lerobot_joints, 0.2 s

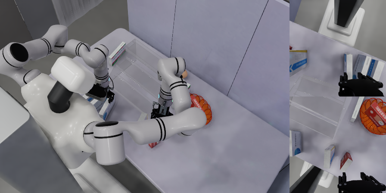R joints 58 82 -117 -85 -99 -107 209, 280 -202 191, -19 -3 -98, 40 -91 -5, 48. L joints -56 -102 128 101 121 104 -100, 238 93 119, -1 4 -100, -32 95 4, 38. Camera -189 -528 1315, 40 35 -85, 65 -76 -1
{"right_j1.pos": 57.5, "right_j2.pos": 81.7, "right_j3.pos": -116.6, "right_j4.pos": -84.9, "right_j5.pos": -99.2, "right_j6.pos": -107.1, "right_j7.pos": 209.4, "right_grip.pos": 74, "left_j1.pos": -56.4, "left_j2.pos": -102.2, "left_j3.pos": 127.9, "left_j4.pos": 101.5, "left_j5.pos": 121.2, "left_j6.pos": 104.1, "left_j7.pos": -99.5, "left_grip.pos": 60}

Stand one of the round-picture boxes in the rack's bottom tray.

{"right_j1.pos": 57.5, "right_j2.pos": 81.7, "right_j3.pos": -116.6, "right_j4.pos": -84.9, "right_j5.pos": -99.2, "right_j6.pos": -107.1, "right_j7.pos": 209.4, "right_grip.pos": 75, "left_j1.pos": -53.4, "left_j2.pos": -103.6, "left_j3.pos": 131.7, "left_j4.pos": 98.9, "left_j5.pos": 125.0, "left_j6.pos": 99.8, "left_j7.pos": -97.5, "left_grip.pos": 51}
